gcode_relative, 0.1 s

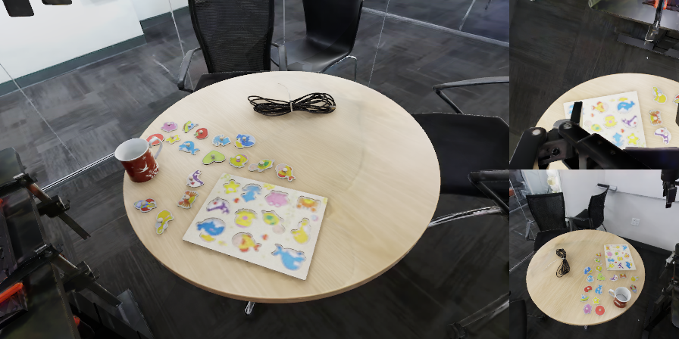R 371 -126 513, -22 -27 -94, -29 94 -20, 89. Camera 341 -493 589, 39 56 -73, 75 -65 -9

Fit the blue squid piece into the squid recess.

G91 G1 X17.4 Y8.6 Z-26.6 A1.6 B-1.2 C1.2 S88.6
